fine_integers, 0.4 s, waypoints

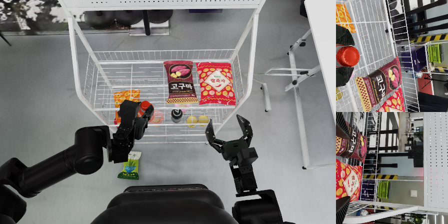R 397 -222 185, 98 14 -13, 14 -99 2, 97. L 454 68 143, 76 -23 -60, -29 -96 0, 37. Camera 161 -9 915, 32 -1 -95, -3 -100 0
39697,-22167,18500,-22915,-1780,-20202,9660,45364,6795,14255,26683,-3934,13284,3675

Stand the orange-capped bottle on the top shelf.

39696,-22166,18500,-22915,-1780,-20201,9660,57255,6871,14288,26697,-3851,13462,0
